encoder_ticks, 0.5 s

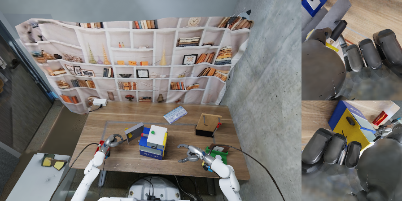R joints -96 -41 40 -148 12 -17 49, 340 -163 297, -12 74 -66, -97 5 24, 93, tips -71 -102 236, -71 -215 237, -21 -135 138, -1 -137 134, 13 -143 127. L joints 78 49 -4 -108 -10 4 -5, 518 280 136, 23 -80 -55, 83 45 -31, 14, tips -60 154 214, -61 179 216, -33 154 123, -15 157 118, 1 164 112. Camera -62 9 1343, 64 3 -77, 4 -100 -1
960,1578,2503,363,2184,1852,2601,93,-71,-102,236,-71,-215,237,-21,-135,138,-1,-137,134,13,-143,127,2940,2605,2002,823,1940,2094,1996,14,-60,154,214,-61,179,216,-33,154,123,-15,157,118,1,164,112

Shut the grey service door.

960,1578,2503,363,2184,1852,2601,95,-71,-103,236,-70,-214,237,-21,-135,138,-1,-137,134,13,-143,127,3123,2595,1998,598,1971,2183,2131,0,-60,153,215,-61,179,216,-33,154,123,-15,157,118,1,164,112
